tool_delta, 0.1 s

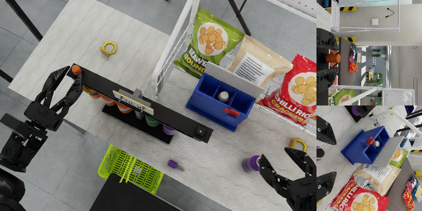R 300 763 82, -18 69 70, 96 -2 27, 61. L -232 753 300, 48 0 88, 88 -1 -48, 39. Camera 975, 0 96 26, 100 0 0

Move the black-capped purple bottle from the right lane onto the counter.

R494457515493511504501 L524496475501497497503
